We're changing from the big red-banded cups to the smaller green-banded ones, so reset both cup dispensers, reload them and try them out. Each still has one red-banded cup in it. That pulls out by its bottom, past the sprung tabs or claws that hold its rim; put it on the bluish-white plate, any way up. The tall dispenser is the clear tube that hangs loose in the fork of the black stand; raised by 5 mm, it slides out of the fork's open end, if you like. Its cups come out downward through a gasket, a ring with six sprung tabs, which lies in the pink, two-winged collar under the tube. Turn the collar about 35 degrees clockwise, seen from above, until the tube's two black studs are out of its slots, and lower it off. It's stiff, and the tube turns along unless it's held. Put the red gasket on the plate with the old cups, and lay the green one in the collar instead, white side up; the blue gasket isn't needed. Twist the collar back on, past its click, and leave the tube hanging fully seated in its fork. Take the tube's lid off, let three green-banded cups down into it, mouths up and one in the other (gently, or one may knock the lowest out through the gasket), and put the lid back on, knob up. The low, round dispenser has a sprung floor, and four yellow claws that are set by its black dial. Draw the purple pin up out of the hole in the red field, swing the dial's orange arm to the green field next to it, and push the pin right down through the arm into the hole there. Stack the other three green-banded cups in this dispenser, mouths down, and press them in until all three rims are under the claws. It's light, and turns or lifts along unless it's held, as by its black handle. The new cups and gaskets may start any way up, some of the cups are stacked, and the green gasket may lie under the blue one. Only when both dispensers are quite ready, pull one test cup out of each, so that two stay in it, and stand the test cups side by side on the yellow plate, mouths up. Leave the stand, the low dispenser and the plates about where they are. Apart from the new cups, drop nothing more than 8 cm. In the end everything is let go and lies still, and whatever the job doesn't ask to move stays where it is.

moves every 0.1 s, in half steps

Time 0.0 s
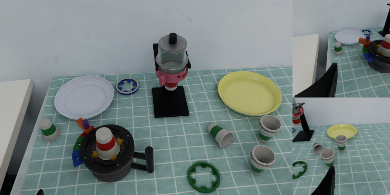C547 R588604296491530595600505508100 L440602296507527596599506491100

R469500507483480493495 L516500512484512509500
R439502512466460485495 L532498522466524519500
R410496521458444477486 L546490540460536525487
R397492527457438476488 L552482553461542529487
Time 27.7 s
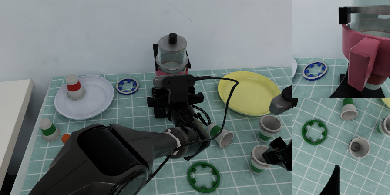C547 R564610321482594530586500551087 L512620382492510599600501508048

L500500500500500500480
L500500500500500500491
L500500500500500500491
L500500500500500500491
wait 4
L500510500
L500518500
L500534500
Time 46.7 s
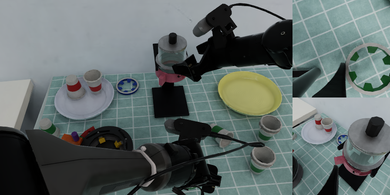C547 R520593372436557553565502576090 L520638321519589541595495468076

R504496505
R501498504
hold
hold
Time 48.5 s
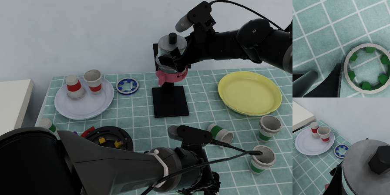C547 R511595383434552554563500578082 L519645321514591538595499467088

R496500495500498500475
R496500495500498500475
R502498499502500499488
R502498501500502500488
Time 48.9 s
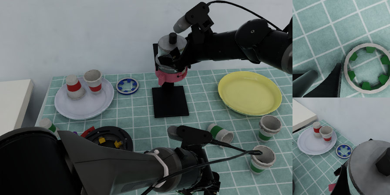C547 R510595382433552553562500579070 L519645321514591538595499468088

R502500501500502500488
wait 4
L499488496
L498476492
L498450488499504496500
L501426483500506492500
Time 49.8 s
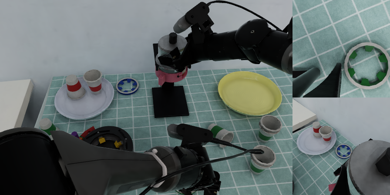C547 R510595382433552553562499579070 L519641320514591539594499467088

L506394513507510469494
L505374543513510448494
L486378592538518440477
L469388631562522441480
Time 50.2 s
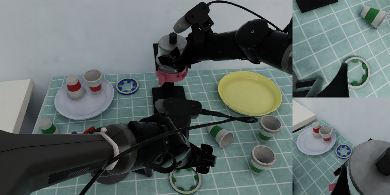C547 R510595382433552553562500579070 L519623329538580546590480460068

L458414636574522456470
L461438604563514474478
L450436611574510482490
L434436631588494486488
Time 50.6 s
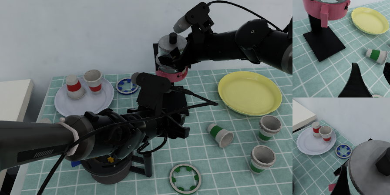C547 R510595382433552553562500579070 L512614349555551566582484445039

L421436652599482488488
L440454606572482495494
L462468553539488497500
L483476520518494497500
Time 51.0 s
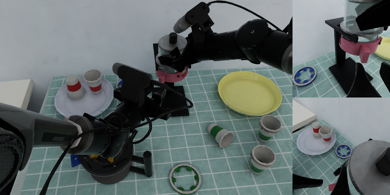C547 R510595382433552553562500579070 L504609364552524582585499447031

L492482509510496497500
L495486506508498498500
L494488506506498498500
L495490506
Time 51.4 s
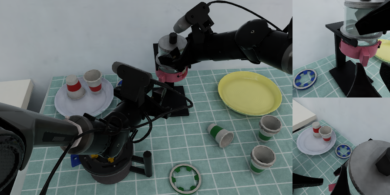C547 R510595382433552553562500579070 L505608365552522583585500447031

L495494504
L495496504
L497498503
L496498501
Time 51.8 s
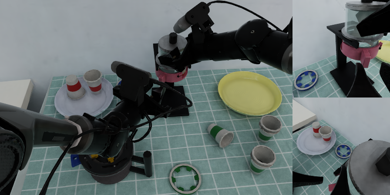C547 R510595382433552553562500578070 L504607365551521583585500447031

hold
hold
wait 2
L509500514502498499500
L517498528506498498500
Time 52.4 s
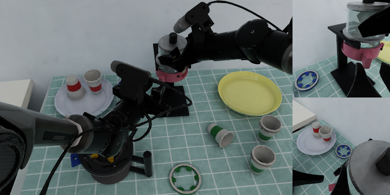C547 R510595382433552553562500578070 L504607366551521583585500448031

L521500535
L522502531503500497500
L516504518501500498492
L511504507500500500492
